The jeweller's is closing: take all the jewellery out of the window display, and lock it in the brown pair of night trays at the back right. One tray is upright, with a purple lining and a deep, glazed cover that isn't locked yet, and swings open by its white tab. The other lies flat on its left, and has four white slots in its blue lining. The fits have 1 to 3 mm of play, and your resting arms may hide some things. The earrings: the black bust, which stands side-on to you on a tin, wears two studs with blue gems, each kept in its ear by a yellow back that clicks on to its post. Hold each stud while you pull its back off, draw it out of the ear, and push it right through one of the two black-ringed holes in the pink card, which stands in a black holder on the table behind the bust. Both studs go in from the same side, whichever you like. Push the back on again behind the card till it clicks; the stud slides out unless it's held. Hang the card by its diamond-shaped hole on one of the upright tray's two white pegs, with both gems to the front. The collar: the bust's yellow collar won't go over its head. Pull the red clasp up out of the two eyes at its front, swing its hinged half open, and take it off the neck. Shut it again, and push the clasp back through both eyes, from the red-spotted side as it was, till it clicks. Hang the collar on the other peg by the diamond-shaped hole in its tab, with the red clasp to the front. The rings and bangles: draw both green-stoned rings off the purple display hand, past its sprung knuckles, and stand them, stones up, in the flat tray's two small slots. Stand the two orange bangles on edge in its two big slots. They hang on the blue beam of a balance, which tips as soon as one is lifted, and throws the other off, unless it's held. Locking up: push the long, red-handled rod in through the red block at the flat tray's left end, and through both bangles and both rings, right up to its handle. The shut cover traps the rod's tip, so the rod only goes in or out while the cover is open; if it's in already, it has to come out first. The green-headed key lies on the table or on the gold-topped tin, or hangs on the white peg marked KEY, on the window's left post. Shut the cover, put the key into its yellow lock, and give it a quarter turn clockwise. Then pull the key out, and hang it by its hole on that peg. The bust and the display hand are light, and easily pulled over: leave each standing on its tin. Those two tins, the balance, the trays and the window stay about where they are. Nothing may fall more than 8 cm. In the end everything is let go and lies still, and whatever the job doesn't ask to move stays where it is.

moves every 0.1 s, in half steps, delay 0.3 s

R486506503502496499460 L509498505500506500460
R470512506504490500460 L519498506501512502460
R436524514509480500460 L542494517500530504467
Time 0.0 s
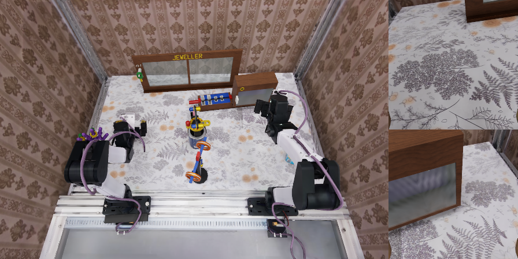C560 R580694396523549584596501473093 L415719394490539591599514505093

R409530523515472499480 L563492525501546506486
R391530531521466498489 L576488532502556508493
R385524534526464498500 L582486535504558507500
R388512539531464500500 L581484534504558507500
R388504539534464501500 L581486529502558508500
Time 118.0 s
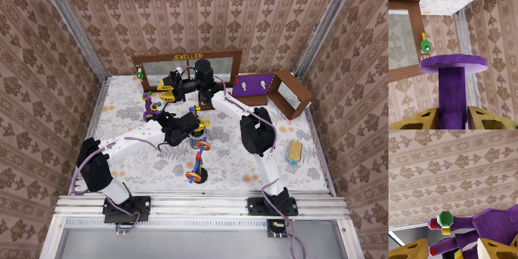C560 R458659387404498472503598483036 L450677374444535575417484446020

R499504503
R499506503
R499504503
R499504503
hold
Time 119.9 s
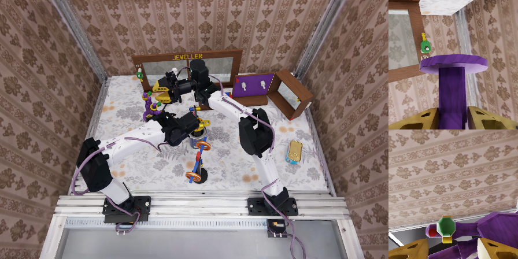C560 R454659384404500472505598482036 L450677374444535575417484446020

R498488510505508502500
R500488509505508502500
R499488507504508503500
R499490507504508503500
R499490507504508503500
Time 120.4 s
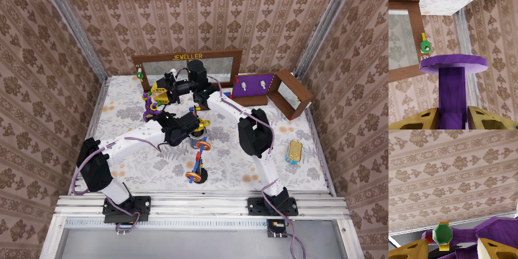C560 R453659384404501473506598482036 L450677374444535575417484446020

R501490506504506503500
R501490506504506503500
R501490506504506503500
R501490506504506503500
R501490506504506503500
R501490506504506503500
R500490504504506503500
R500490504504504503500
R501490502
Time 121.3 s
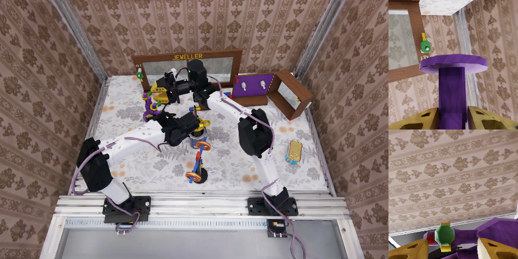C560 R453659385403501474505598482036 L450677374444535575417484446020

R502490499
R502490499
R502490499
R502490499
R502490499
R502490499
R502492499
R502492499
R501494497
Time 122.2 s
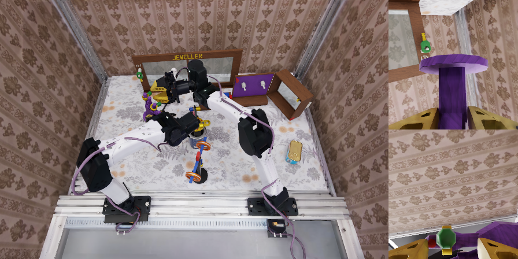C560 R453659385403500476505598483036 L450677374444535575417484446020

R502494499
R502496499
R501496497
R501496497
R501496497
R501496497
R501496497
R502496499
R501496497
R501496497
R502496499
R502496499
R501496497
R501496497
R501496497
R498496496
R494496496
R490494494
R488494493
R490494494
R494494496
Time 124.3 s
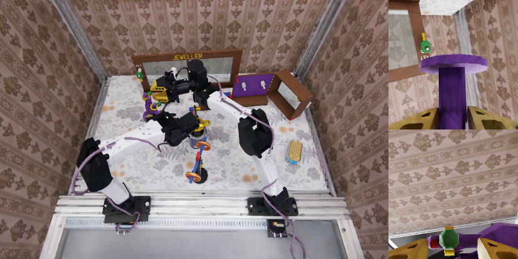C560 R452659385403500476504599484036 L450677374444535575417484446020

R496494500
R498494501
R498494501
R498494501
R498494501
R498494501
R498494501
R498496501
hold
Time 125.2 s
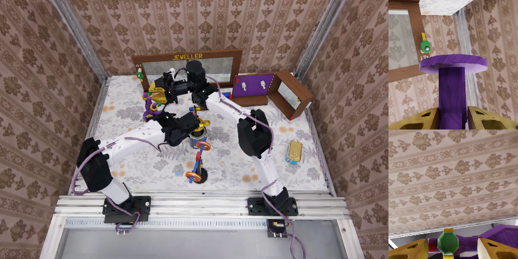C560 R451658384403500476504599484036 L450677374444535575417484446020

R498506501
R498508501
R498508501
R498508501
R498508501
R498506501
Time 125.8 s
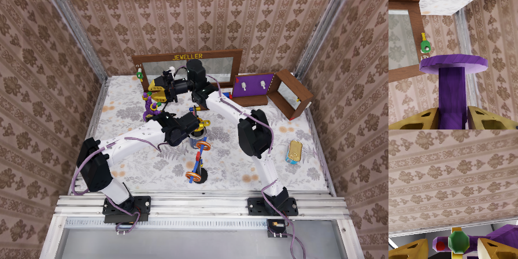C560 R451657384403499476503599485036 L450677374444535575417484446020

R498504501
R498504501
R498504501
R498506501
R498506501
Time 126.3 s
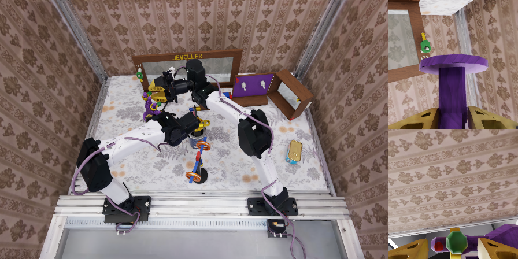C560 R451657384403500476504599484036 L450677374444535575417484446020

R498504501
R498504501
R498504501
R494506501
R489508501
R485510501
R481514503
R485520505
R490524507
R495522507
R497520508
R497520508
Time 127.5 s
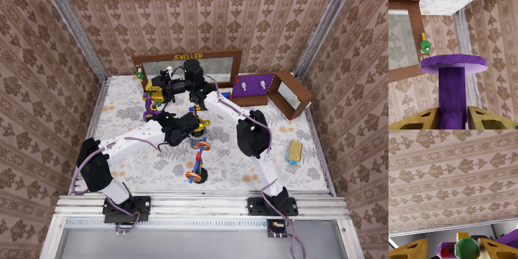C560 R448656383403499475503599485036 L450677374444535575417484446020

R496520506
R496520506
R496520506
R496520506
R496520506
R496518506
R498512505
R499506503
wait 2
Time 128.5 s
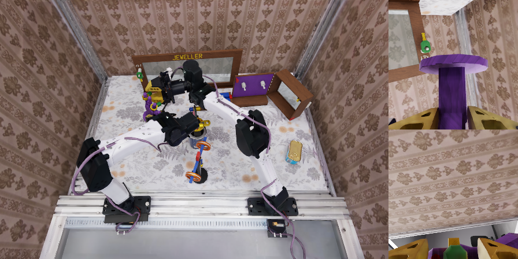C560 R448658384403500476504599484036 L450677374444535575417484446020

R503500501500502500464
R503500501500502500463
R502500499500500500485
R502502499500500500486
R502502499500500500486
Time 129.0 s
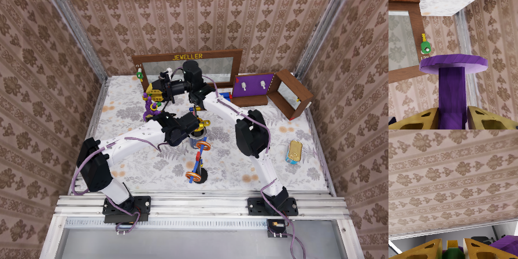C560 R448658384403500476504599484015 L450678373444535575417484446020

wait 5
R501500497
R500502496
R499500494500498500490 L501500502500502500490
R497500490 L503502501
R497494490502496499490 L503504501498502501490
R498488487 L504506500
R499482489504496503490 L504508500496502500490
R499474489 L504512498495502498490
R500468491504498505490 L505514497492502497490
R501460493504498505490 L505518497490502498490
R503454492507498505490 L507520496489502496490
R504450494508498507490 L506524495487502497490
R505448496508500507490 L508528494486502494490
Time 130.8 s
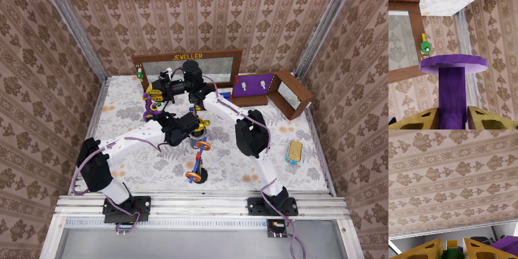C560 R448658384403500476504599485014 L450678374444535575417484446020

R505442496511500508490 L508532494484502495490
R505436497512500510490 L509536491483502493490
R505432497512500512490 L509538491480502492490
R507444496512500510490 L509538491480502492490
R506454495509498509490 L509540491479504493490
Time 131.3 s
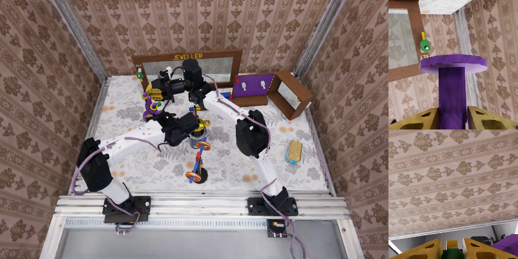C560 R448656384403500476504599484014 L450677374444534575417484446020

R506456495508498507490 L509540491479504494490
R507456496508500507490 L509538491482504495490
R507456496508500507490 L507536492482502495490
R507464496505500506490 L507536492484502495490
R505466497505500506490 L507534492484502495490
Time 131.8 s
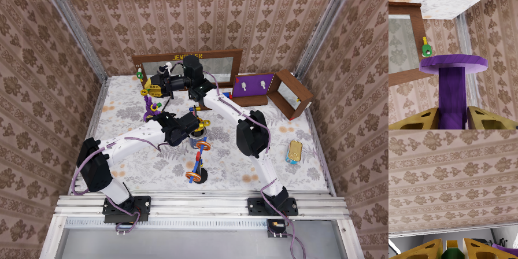C560 R448650385403498477500599488014 L451678373445537575417484447020

R505466497505500506490 L507534492485502496490
R505466497505500506490 L507532492485502496490
R507466496505500506490 L507532492485502496490
R505466497505500506490 L505532493485502496490
R505470497504500505490 L507532492485502496490
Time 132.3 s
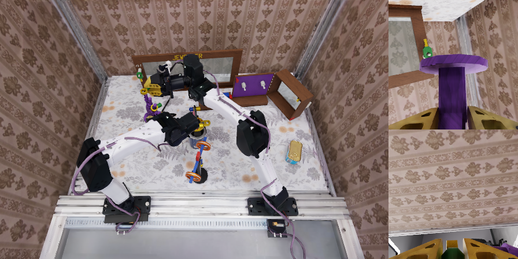C560 R448650384403497477500599489014 L451679373445538574417484447020

R505474497504500505490 L506532495485502496490
R506478499 L506532495485502496490
R506480499 L508532494485502496490
R505480497 L505532493485502496490
R505480497 L505532493485502496490
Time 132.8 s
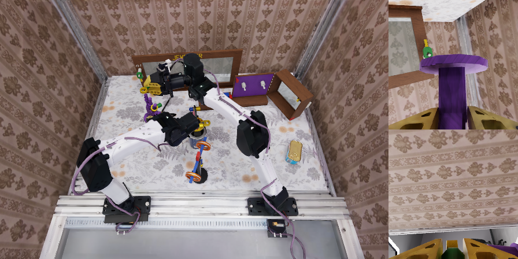C560 R448648384403497477499600490014 L451679373445539574417484447020

R505480497 L505530493487502495490
R505480497 L505530493487502495490
R506480499 L505530493487502495490
R505482497 L505530493487502495490
R506482499 L505530493487502495490
R504484498 L506528495487502497490
R504484498 L505522497490502498490
R504486500 L506512499
R504488500 L504510500
R504488500 L503508501
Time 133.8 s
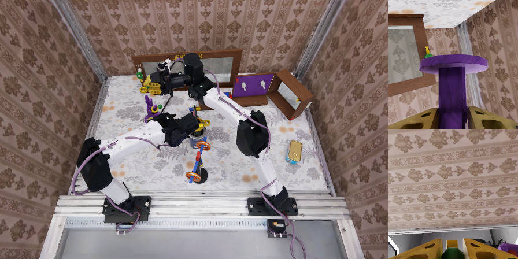C560 R448647384403496477498600491014 L451682372446542573416482448020

R504488498 L503508501
R504488498 L503508501
R504488500 L503506501
R504488500 L502506499
R520494504504500498490 L496508500500494496490
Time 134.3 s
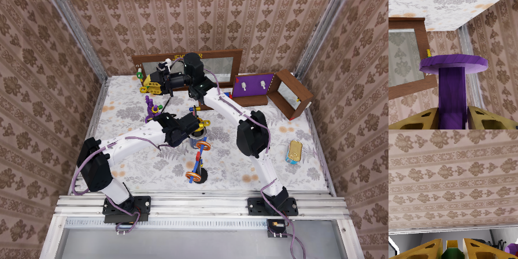C560 R448647384403496477498600491014 L451682372446543572416482449020

R534500506505502496490 L488510499500488491490
R569514513509506487490 L474516497502478481490
R604528520514510480490 L461518493503468474490
R625534523521512470490 L449518492505460469490
R629538521527512464490 L443518488503456465490
R605546511524510463490 L446520484503456465490
R584550503523508464490 L448520481503454465490
R572550505522510463490 L450522476503452465490
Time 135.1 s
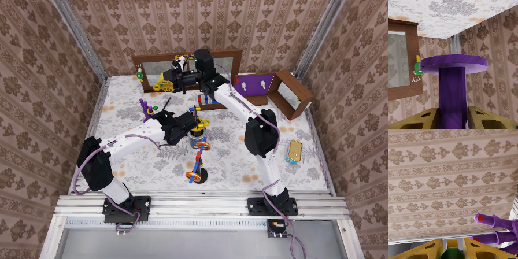C560 R462653392401508487508600497014 L447685372443549566422493438020

R571544509524512463490 L450524471503450465490
R572542516528512462490 L455526467504450467490
R579552524526516458490 L457530463503448470490
R580552527526518458490 L456534457500448473490
R576556527526518458490 L457540452497446475490
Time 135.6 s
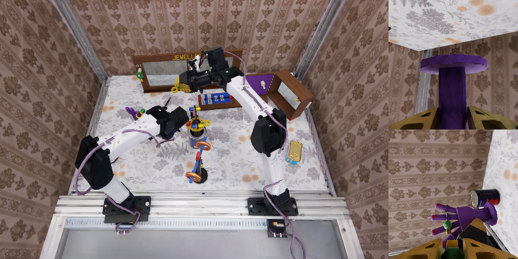C560 R476663398405530499530595509014 L439690370438559552442510419020

R576554527528518457490 L457544448496444478490
R578556526525518456490 L462544445496442478490
R580552527527518455490 L466544445497442479490
R581550529527518455490 L469542446495440480490
R581548529527520455490 L472538447495440480490
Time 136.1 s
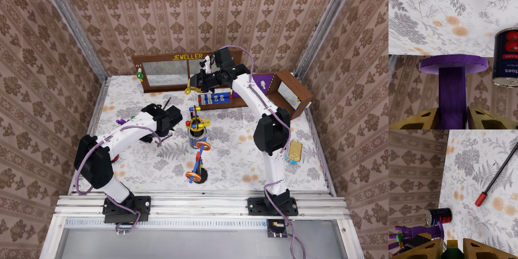C560 R488676407416552517554582518014 L433696365437569535470520407020

R580544532530520456490 L476534447496440482490
R577538538533520459490 L481532447497440484490
R575532543536520460490 L483530448497442484490
R575528548537520462490 L486526449497440484490
R574524551537520462490 L489522450499440485490
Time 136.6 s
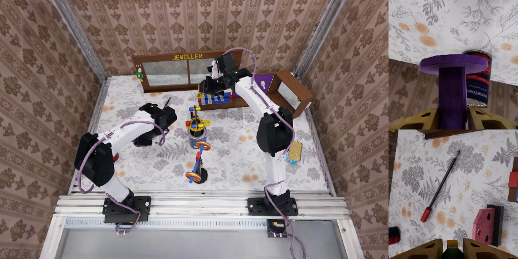C560 R501690413437570533577561519014 L430703359439577517504525403020

R574524551538520459490 L494520452497438486490
R573522553538520459490 L496518451498438487490
R572522551538522459490 L497518453497436488490
R570524552538522459490 L499514453497436488490
R570528552538522459490 L499512453497436488490
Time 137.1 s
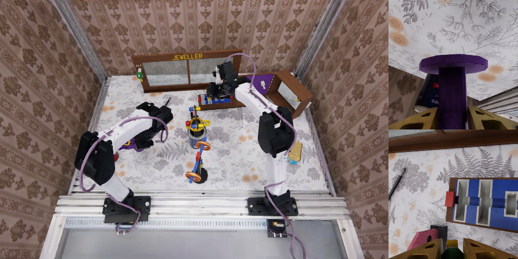C560 R513703420460576551591536518014 L429707355445583503536527411020

R570532552535522458490 L502510454497436488490
R558528545530518465490 L506508457495436489490
R547530537523514471490 L507506456493436490490
R533530522513510480490 L509504460494434492490
R523526511507506488490 L512500461494434492490
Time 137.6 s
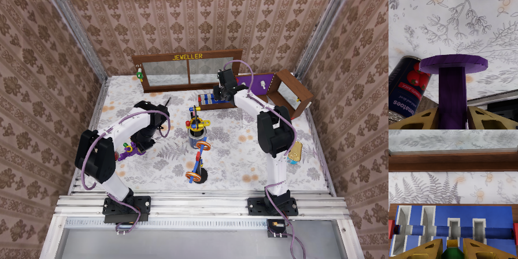C560 R524709429485571569599510511014 L430710352454588491566527430020

R516522505503504492490 L514498464494434492490
R513522503499502494490 L515496468494434492490
R511524499497502495490 L518492473494434492490
R511526499497502495490 L520490477494434492490
R511526499 L523488478493432490490
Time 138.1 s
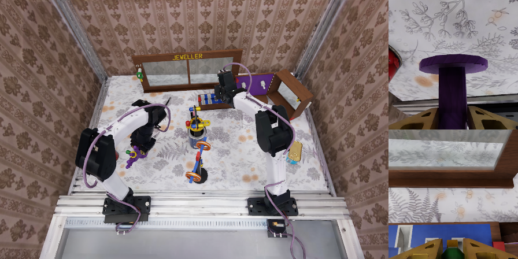C560 R527710432493565575600501508014 L432713348464591479586524456020

R511526499 L523488480493432490490
R510526497 L524486481491432491490
R510526497 L526484485491434491490
R510524497 L528482489488434490490
R510522497 L529482490488432490490
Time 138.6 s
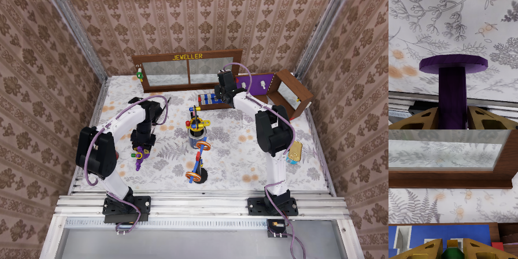C560 R528710433494565576600501507014 L435713348477593472597521489020

R510522497 L530478494488432490490
R507522496 L531478496488432490490
R507522496 L534474501488434488490
R507520496 L533472504487434486490
R508516498 L533468508486434485490
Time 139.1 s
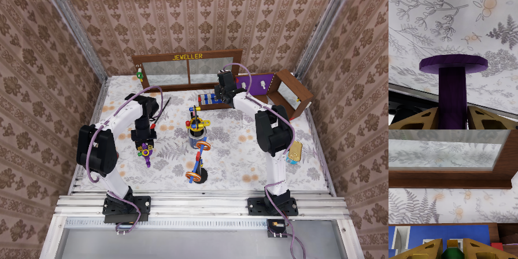C560 R528710433494565576600500507014 L439712351491595469596516523020

R508514498 L532464511488434484490
R506514499 L533460517487434482490
R507514496 L535458521489434481490
R507514496 L536454527488434479490
R507514496 L535452530489436477490
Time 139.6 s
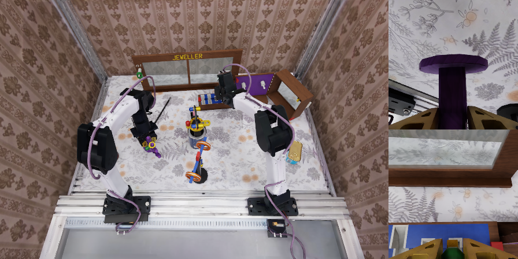C560 R528711433495566575600500507014 L443709356508595470584510554020

R506512499 L535448534488436475490
R506512499 L534446537489438474490
R506510499 L533444540489440472490
R506508499 L533442540490444471490
R506508499 L531434545491444469490
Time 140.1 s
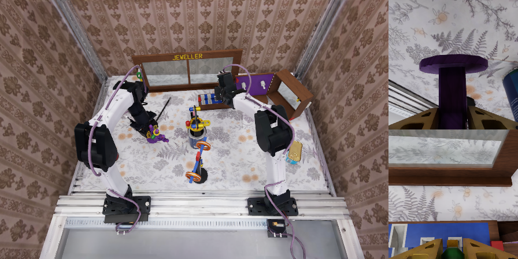C560 R528712432495566575600499507014 L447703365525594479561502579020

R506510499 L530426548494442465490
R506508499 L529414555496442460490
R506508499 L526404558499442456490
R504508500 L526396563502446454490
R504508498 L525392565506450453490
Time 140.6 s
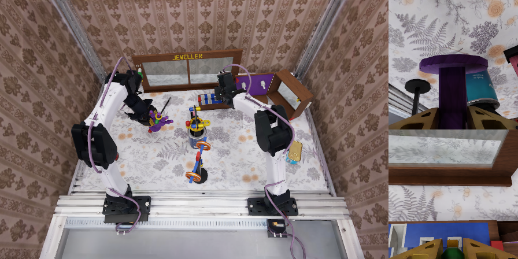C560 R528712432495566575600499507014 L450693375541591492534494594020

R504508498 L525390568507452452490
R504506498 L522390572509454451490
R502506499 L520406564507462456490
R502506499 L519422553507470461490
R502506499 L519446538505482469490
